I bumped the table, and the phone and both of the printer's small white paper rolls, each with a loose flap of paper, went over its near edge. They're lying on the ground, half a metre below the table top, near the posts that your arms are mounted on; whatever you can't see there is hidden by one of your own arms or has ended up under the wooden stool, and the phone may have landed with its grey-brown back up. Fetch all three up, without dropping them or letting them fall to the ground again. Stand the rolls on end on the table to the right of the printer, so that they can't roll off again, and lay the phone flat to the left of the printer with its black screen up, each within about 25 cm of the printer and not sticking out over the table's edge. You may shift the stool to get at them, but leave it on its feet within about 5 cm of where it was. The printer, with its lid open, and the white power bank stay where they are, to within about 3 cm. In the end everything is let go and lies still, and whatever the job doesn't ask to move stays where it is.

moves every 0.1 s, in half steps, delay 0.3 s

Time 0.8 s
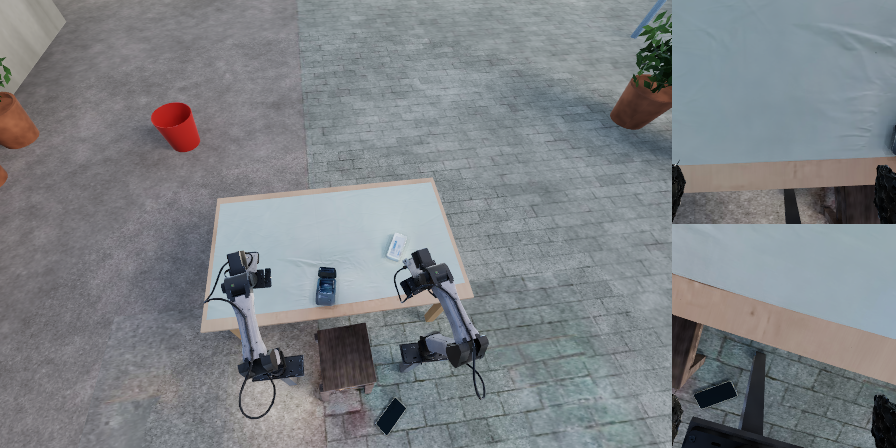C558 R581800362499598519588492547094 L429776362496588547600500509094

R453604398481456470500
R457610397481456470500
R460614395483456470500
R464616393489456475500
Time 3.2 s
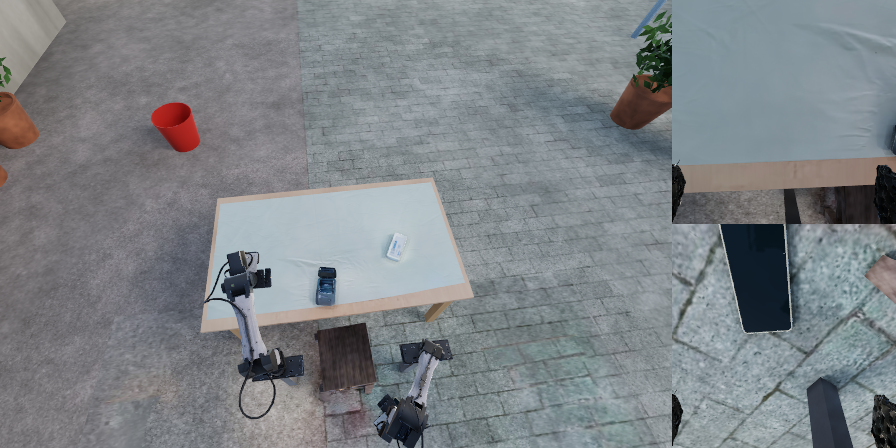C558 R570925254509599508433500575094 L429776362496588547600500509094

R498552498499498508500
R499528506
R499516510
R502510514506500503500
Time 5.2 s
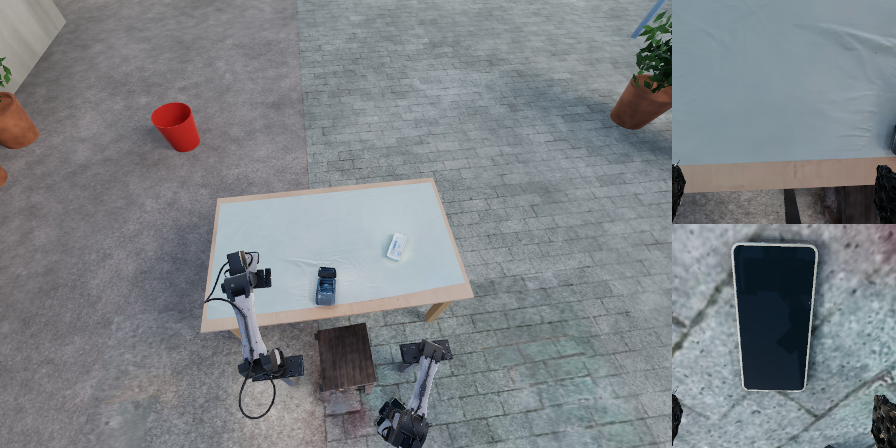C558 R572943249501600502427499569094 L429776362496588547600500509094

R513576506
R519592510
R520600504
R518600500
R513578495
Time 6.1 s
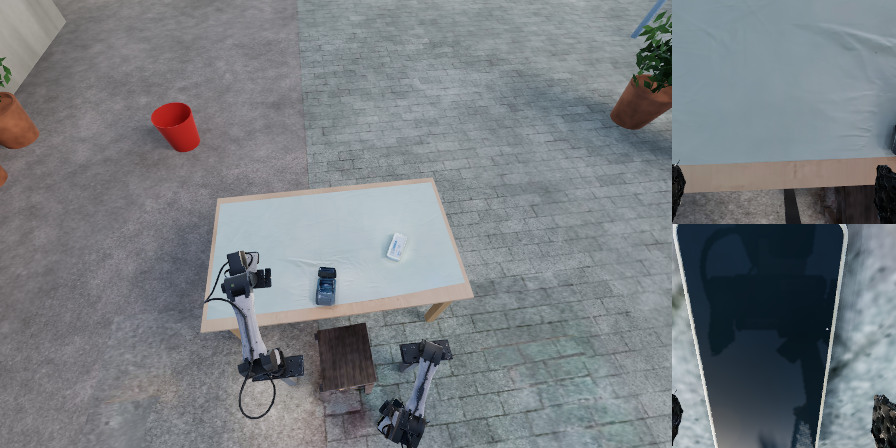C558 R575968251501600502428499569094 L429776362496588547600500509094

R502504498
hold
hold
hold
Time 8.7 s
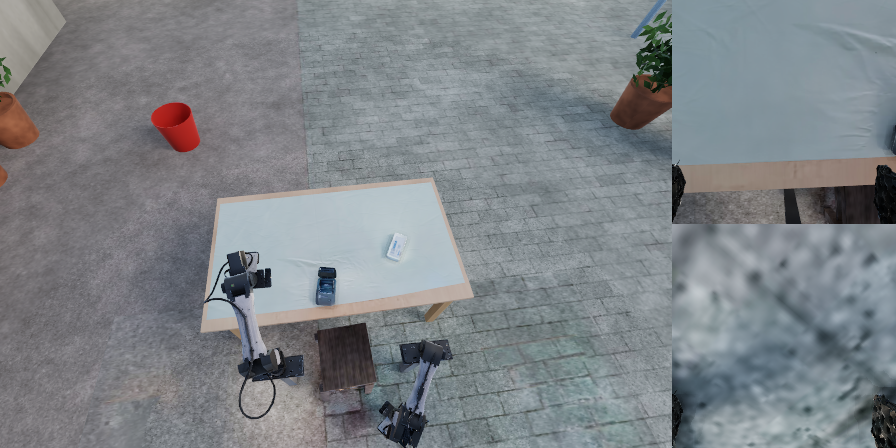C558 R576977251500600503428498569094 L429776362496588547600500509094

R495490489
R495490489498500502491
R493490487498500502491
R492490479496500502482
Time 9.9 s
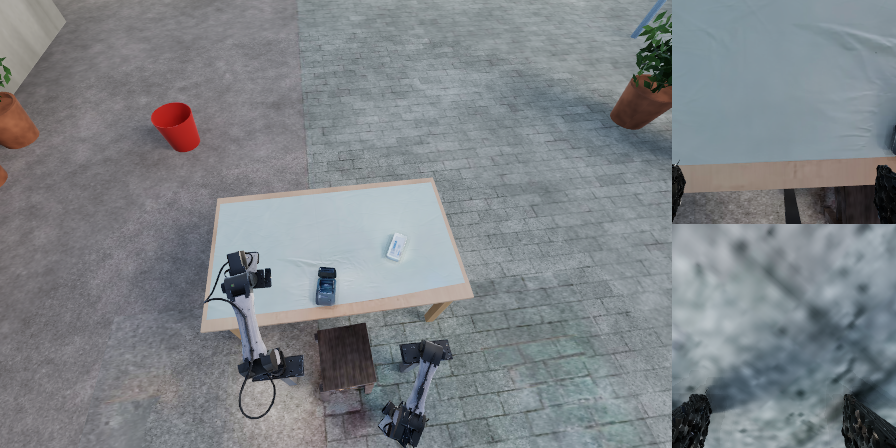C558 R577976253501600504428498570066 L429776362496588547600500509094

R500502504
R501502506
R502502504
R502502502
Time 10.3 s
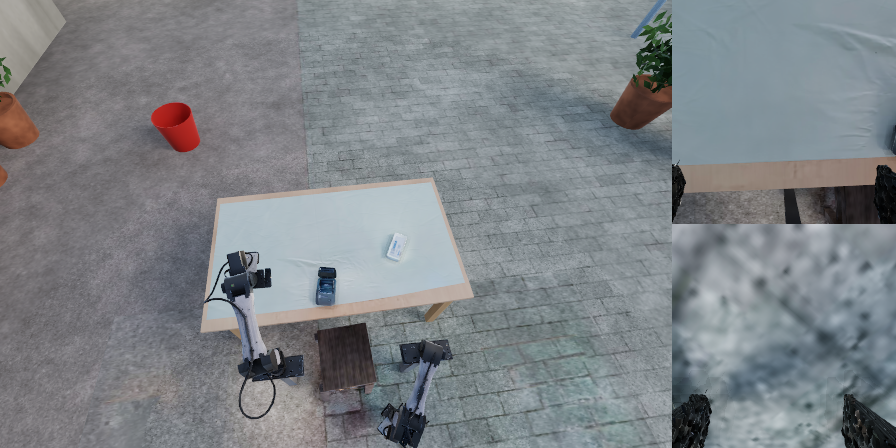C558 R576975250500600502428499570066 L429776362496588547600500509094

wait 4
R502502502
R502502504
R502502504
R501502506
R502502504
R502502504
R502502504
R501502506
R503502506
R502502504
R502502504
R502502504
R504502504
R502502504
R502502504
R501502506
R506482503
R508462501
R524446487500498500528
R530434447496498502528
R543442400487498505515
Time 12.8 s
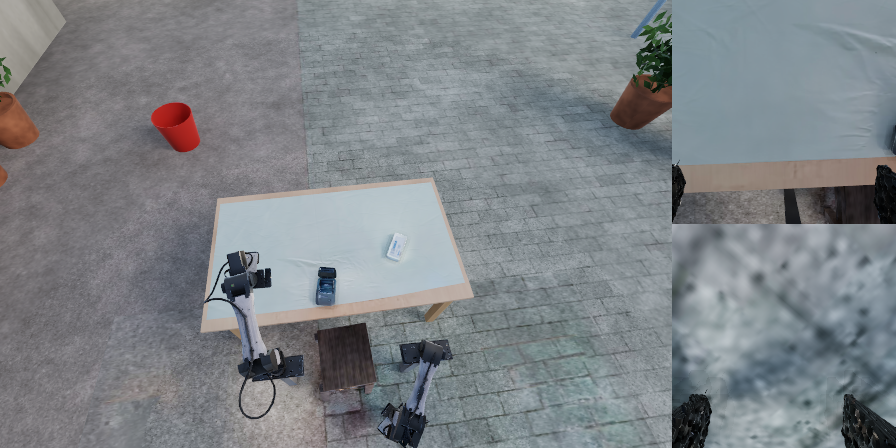C558 R577975252501600503428498570066 L429776362496588547600500509094

R556454381485502504500
R564474395488506503500
R565488421494508501500
R551502443498510500500
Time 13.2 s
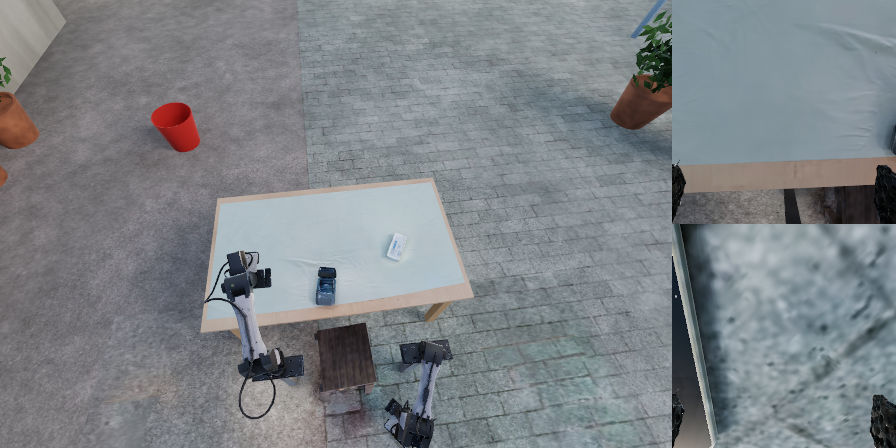C558 R585968252501600507425496566093 L429776362496588547600500509094

R537510460502512498500
R520514484504510498500
R511520509508508499500
R506518533512508499500
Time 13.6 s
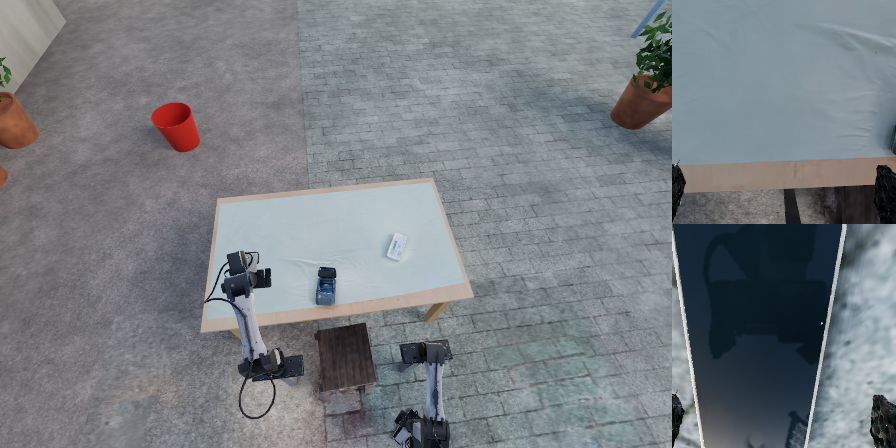C558 R595967239500600500423500564093 L429776362496588547600500509094

R506514533512506499500
R505506523510504499500
R505504511506502499500
R503502508
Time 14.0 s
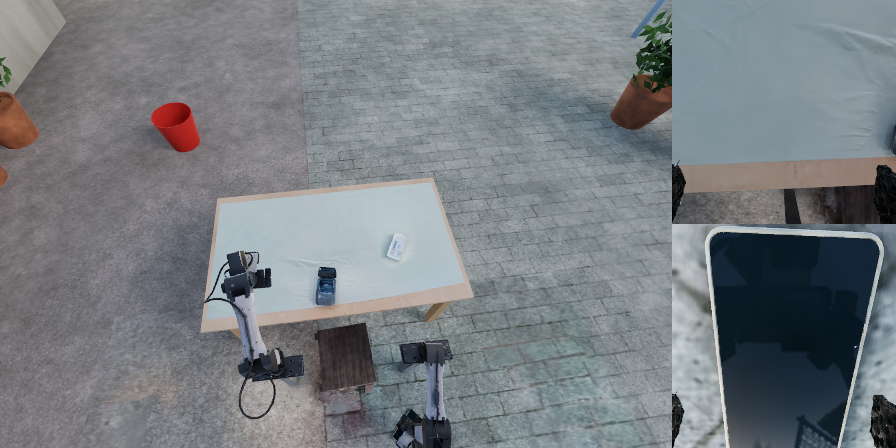C558 R596969236500600499425500567093 L429776362496588547600500509094

R503502508
R503502508
R503502508
R503502506
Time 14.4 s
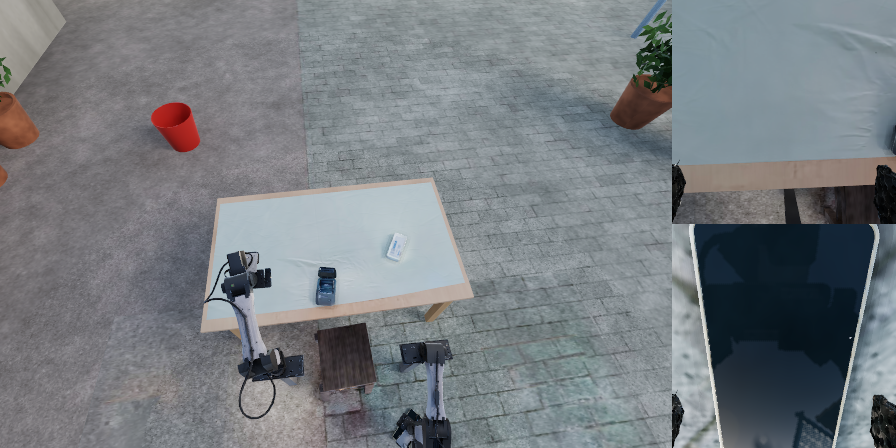C558 R596969237500600501426499567093 L429776362496588547600500509094

R503502506
R502502504
hold
hold
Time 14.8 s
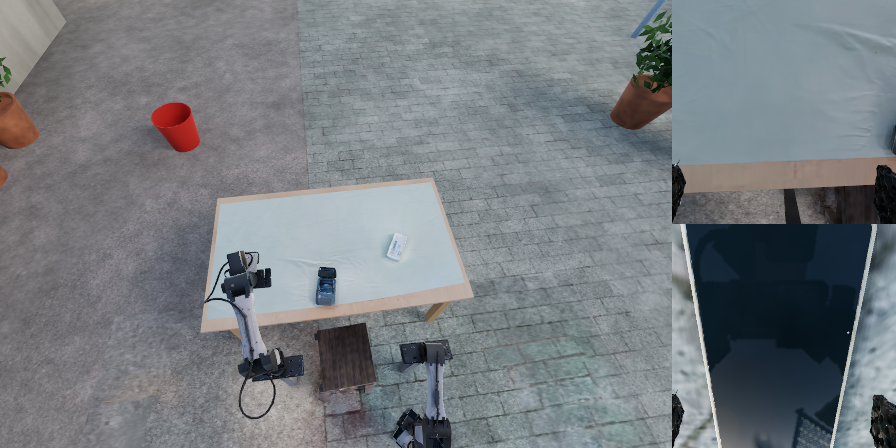C558 R596970238500600503426498567093 L429776362496588547600500509094

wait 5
R500510496
R501520492
R501528494
R502528502502502500500
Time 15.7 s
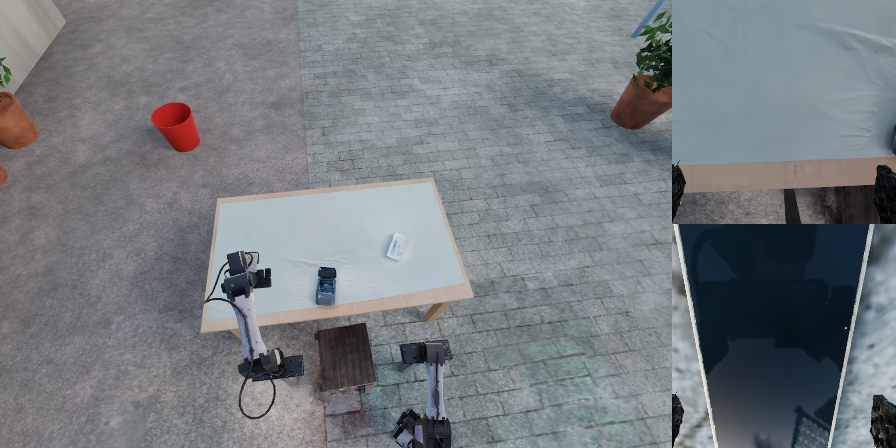C558 R596970239500600503426498567093 L429776362496588547600500509094

R501524506
R501518506
R502512504
R502506502
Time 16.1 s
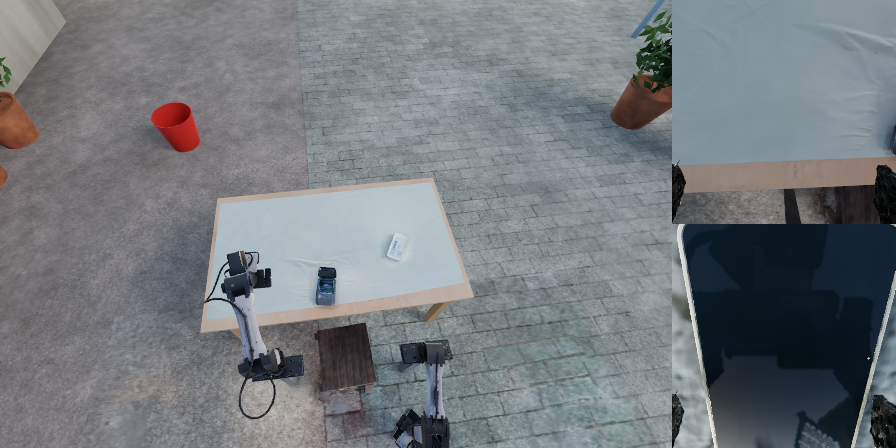C558 R596974237500600501426499568093 L429776362496588547600500509094

R502504502500502500491
R502502502500502500491
R502502504500500500482
R502500502500500500482
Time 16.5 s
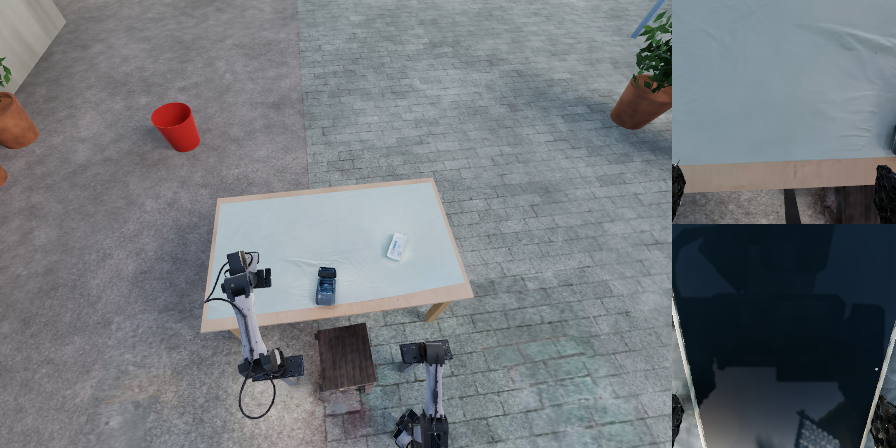C558 R596976237500600502427499568091 L429776362496588547600500509094

R502500500500500500482
R502500500500500500491
R502500500500500500491
R502500500500500500491
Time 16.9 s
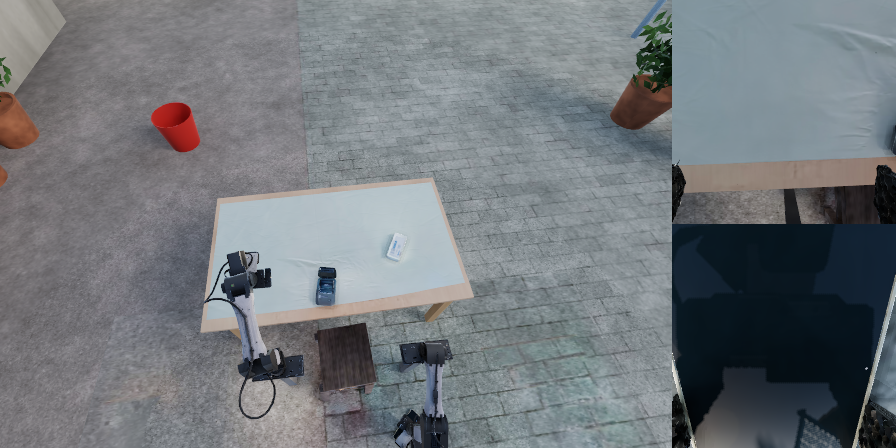C558 R596976237500600502427498568079 L429776362496588547600500509094

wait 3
R500482498
R498466498
R486426498504508500490
R474388485506514501490
R447352466508528501490
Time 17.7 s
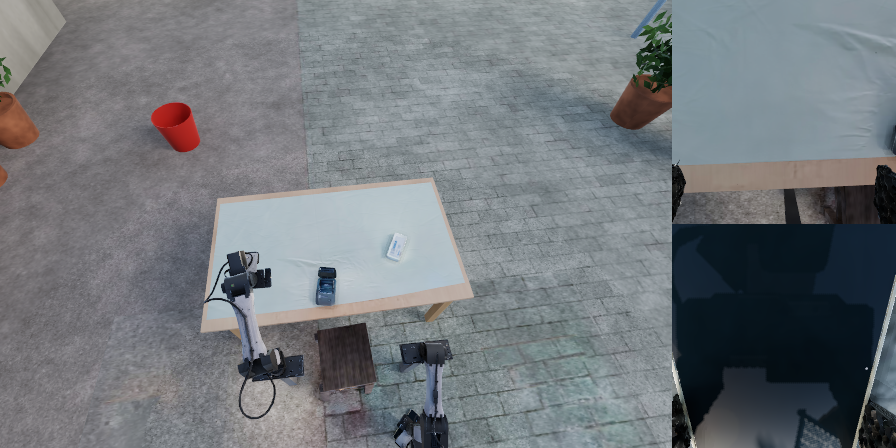C558 R596976237500600502427498568079 L429776362496588547600500509094

R423338453510540503490
R405334471518550502490
R402342513528554501490
R409344554538554500490
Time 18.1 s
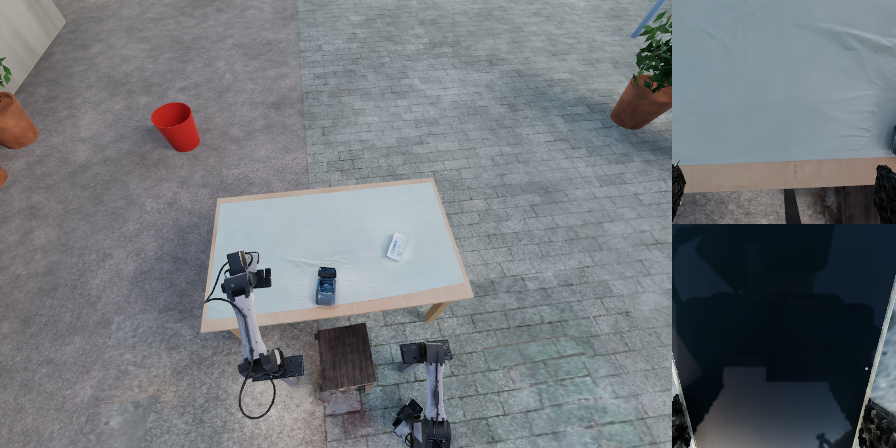C558 R593963249501599516432489573079 L429776362496588547600500509094

R420342586544552499490
R425334590542550501490
R425326580536546504490
R419322571529546507490
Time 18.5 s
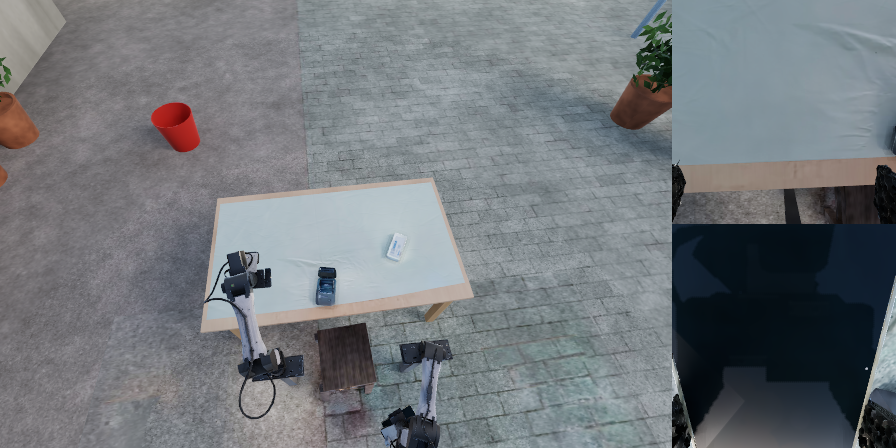C558 R579940247507597522456483588079 L429776362496588547600500509094

R419322573527544509490
R422326584527546509490
R428328599527546507490
R435332613528548505490
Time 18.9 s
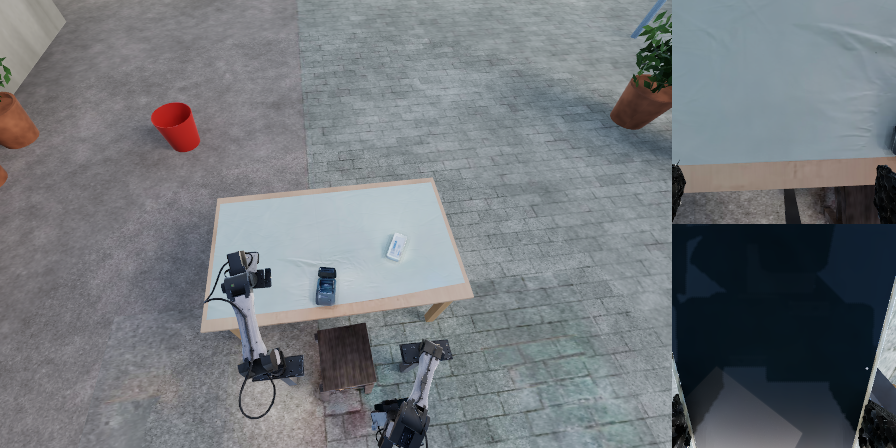C558 R568917259515593533481470594079 L429776362496588547600500509094

R442334622528550505490
R446334625526550505490
R452332625523550507490
R458330624521548510490
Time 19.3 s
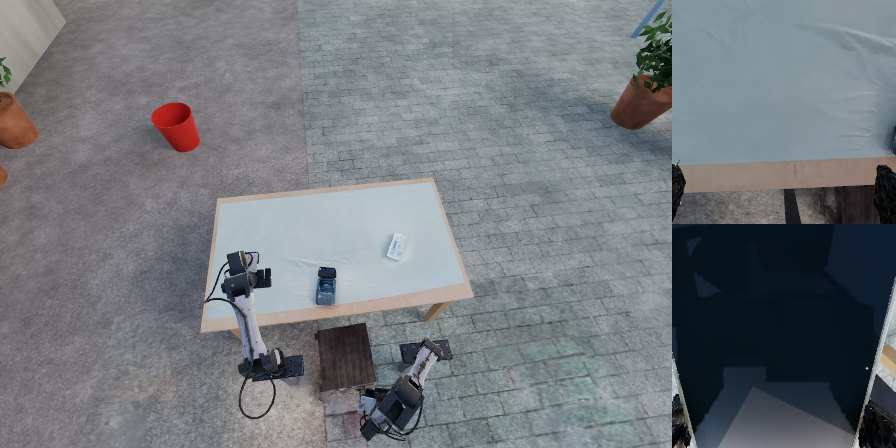C558 R555895270520592533509465593079 L429776362496588547600500509094

R464328623519548512490
R472330626519546514490
R478332626516546516490
R479338632516548518490
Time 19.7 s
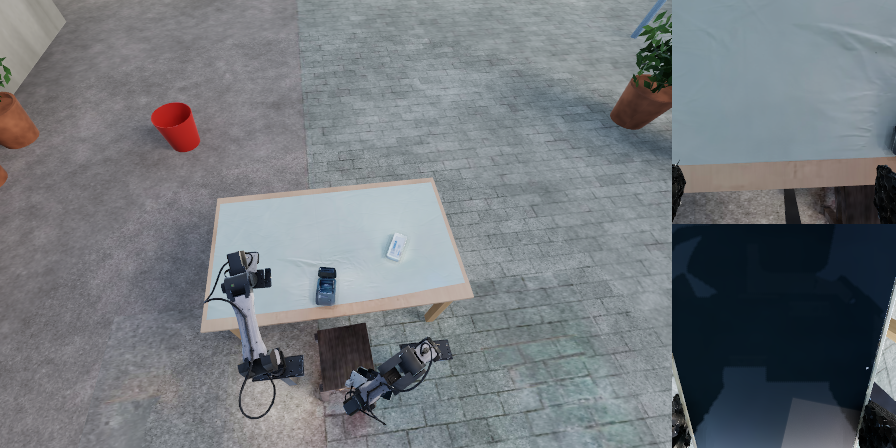C558 R543873284522593529539465585079 L429776362496588547600500509094

R478342638514550522490
R481352649512554521490
R490362656510554521490
R492382664508558519490
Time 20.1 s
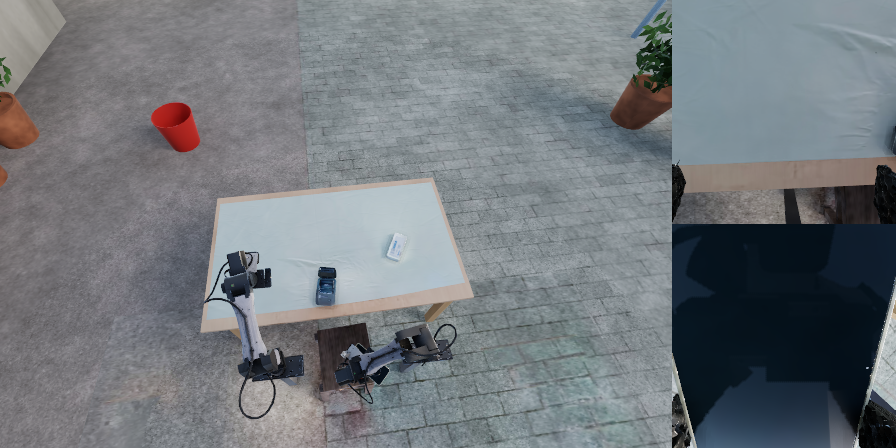C558 R537851301520595524565469569079 L429776362496588547600500509094

R493398668504558519490
R491424672498558518490
R489446672492556517490
R492480664484552514490
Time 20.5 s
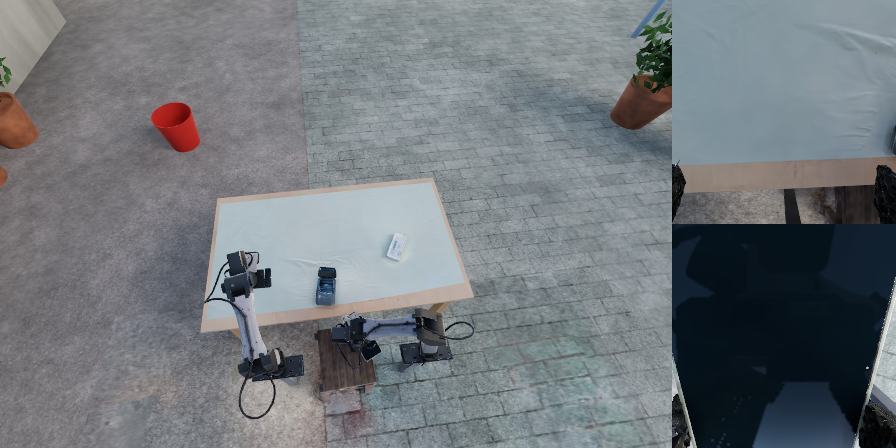C558 R532835325515597518589479541079 L429776362496588547600500509094

R494508658480548514490
R504530641480540516490
R506538627484534518490
R501544595492522519490
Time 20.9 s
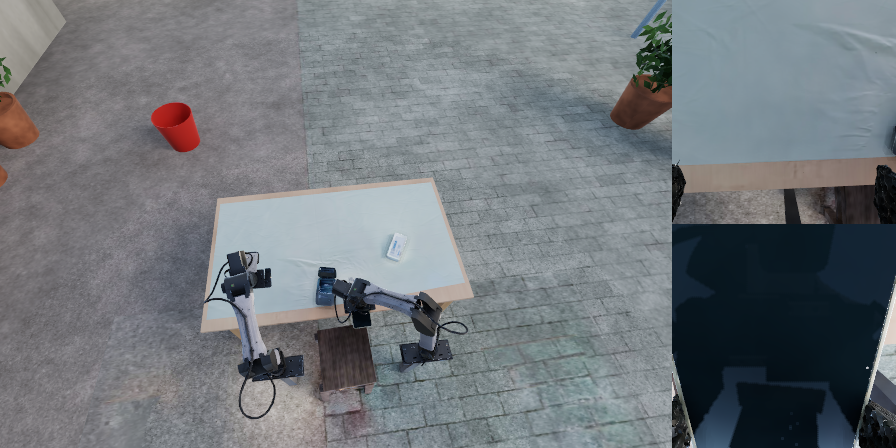C558 R530829355511599509599488506079 L429776362496588547600500509094

R494548574498514520490
R487536547502504516490
R487528529504498515490
R490514515503496510490
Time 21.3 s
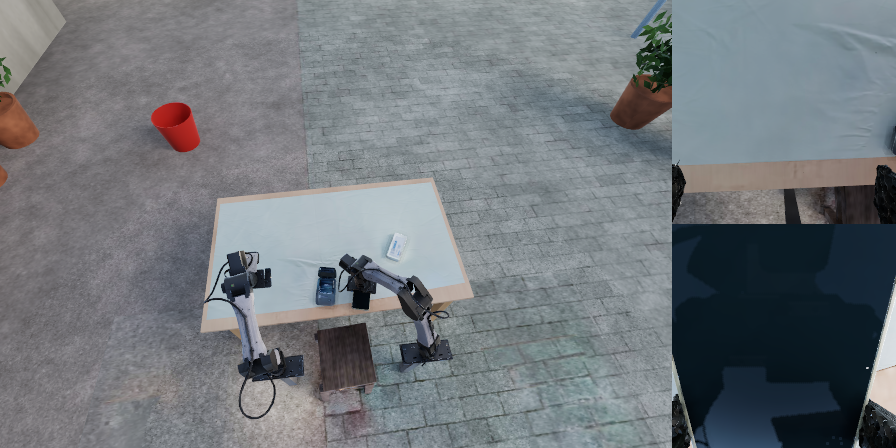C558 R534839373509600497598491483079 L429776362496588547600500509094

R495504511503496506490
R494496513503496506490
R496496514504496504490
R499494512504496504490
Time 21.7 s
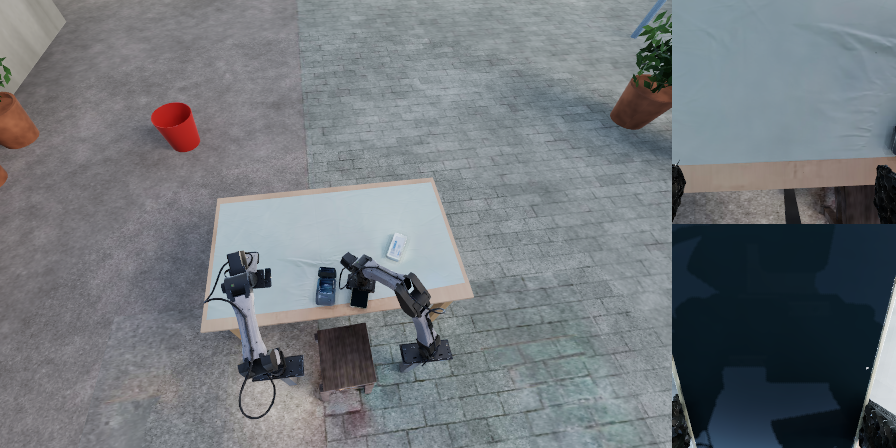C558 R533844376505600497598495482079 L429776362496588547600500509094

R499494512504496504490
R499494510504496504490
R501494508
R501494506
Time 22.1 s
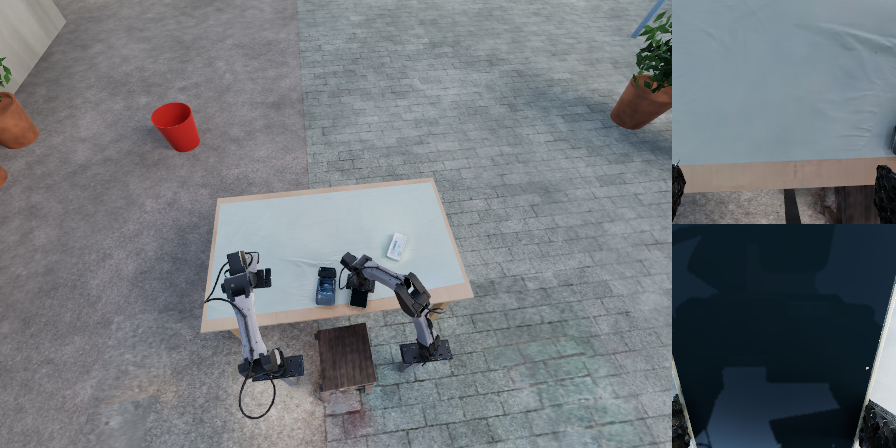C558 R532844376504600497598495482079 L429776362496588547600500509094

R502494502
R500494500
R500494500
R500494500
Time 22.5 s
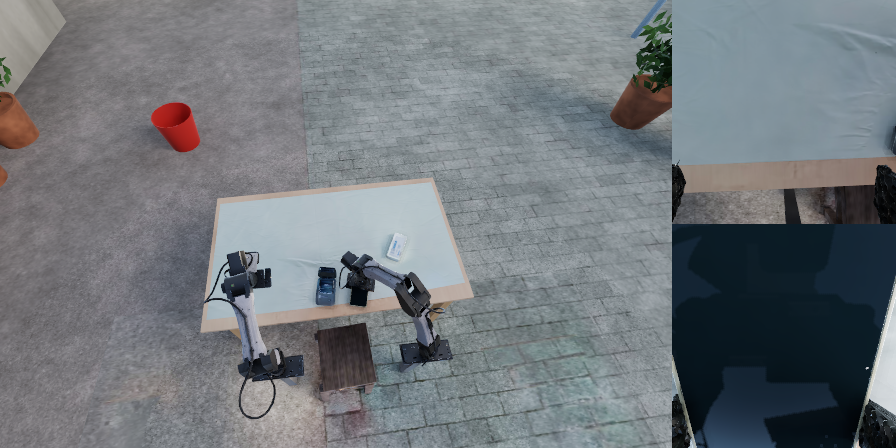C558 R532844377503600498599497484079 L429776362496588547600500509094

R500494500
R500494500
R498494500
R498492502
R498492502
R498492502
R498494502
R498494502
R498494502
R498494502
R500496500
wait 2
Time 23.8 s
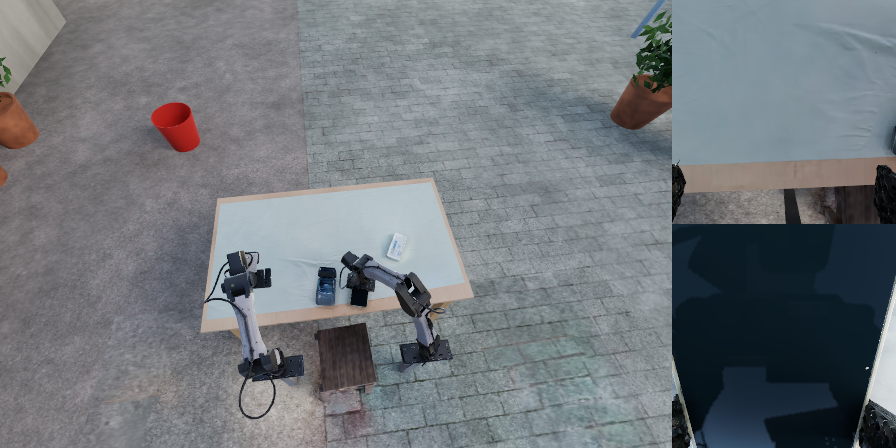C558 R532845377503600498599497484079 L429776362496588547600500509094

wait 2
R500508500
R500514500
R500518500
R500520500
R500522498
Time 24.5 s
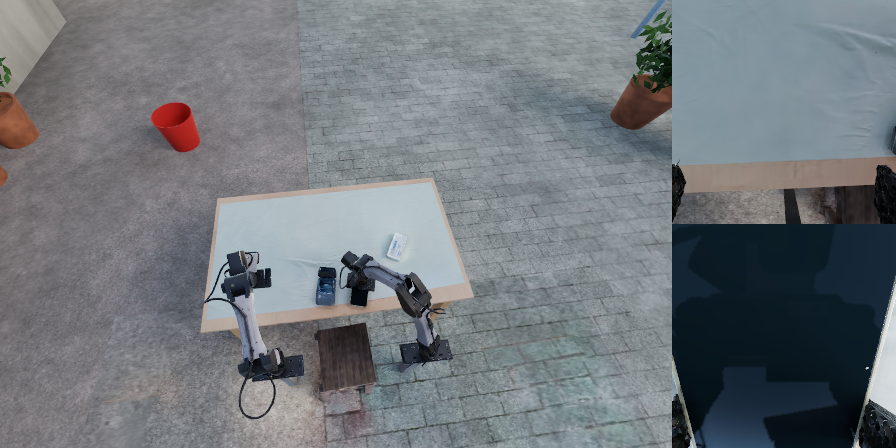C558 R532844377502600499599498484079 L429776362496588547600500509094

R500524498
R502528498
R502530498
R500532498
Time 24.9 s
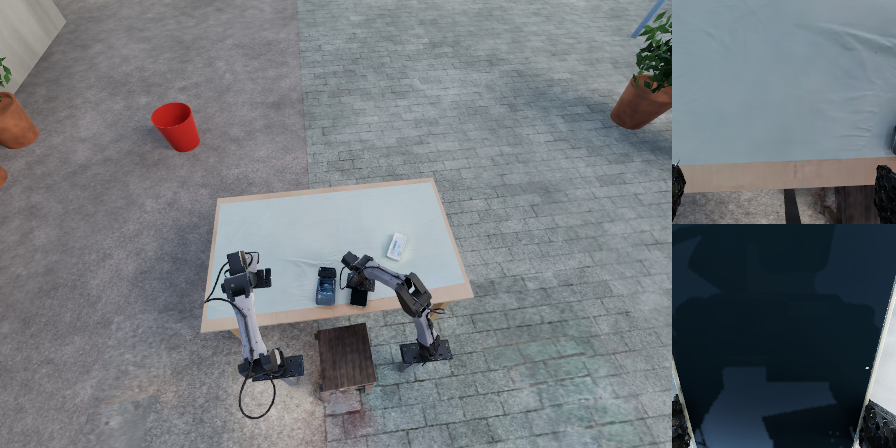C558 R532845378502600499599498484079 L429776362496588547600500509094

R500534498
R500534498
R500536498
R502534496
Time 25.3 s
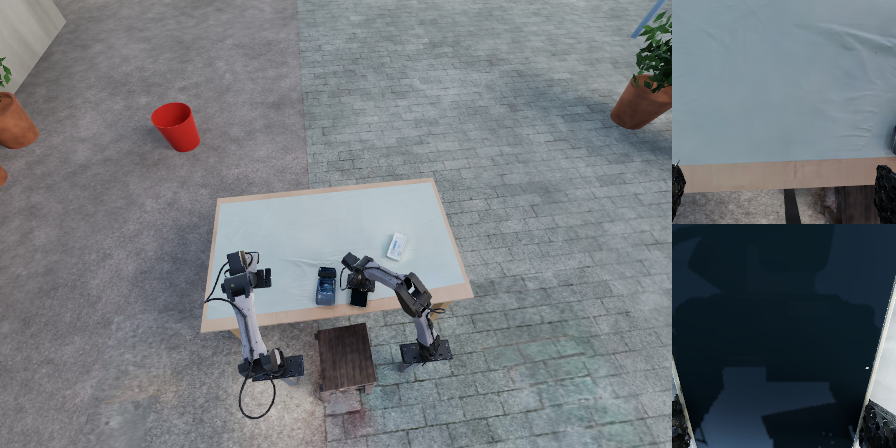C558 R532847378501600500599499484079 L429776362496588547600500509094

R502534496
R500500500500500500490
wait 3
R498502502500500500516
R498502502500500500516
R500502502500500500512
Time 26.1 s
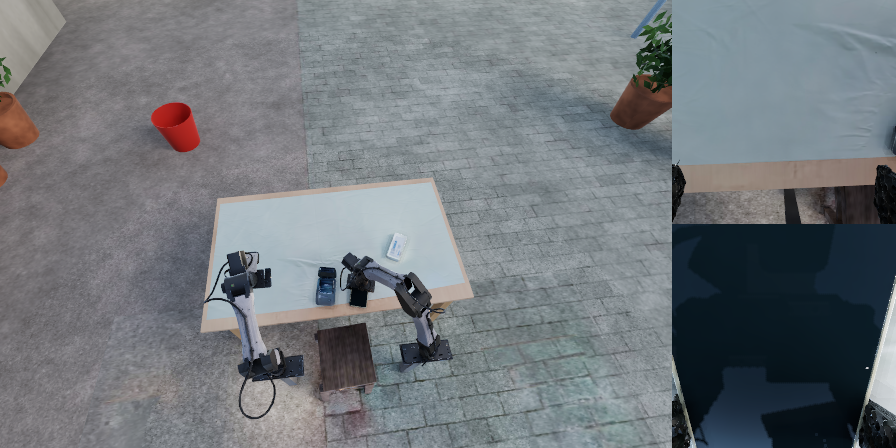C558 R532847378501600500599499484079 L429776362496588547600500509094

hold
hold
hold
R496480500
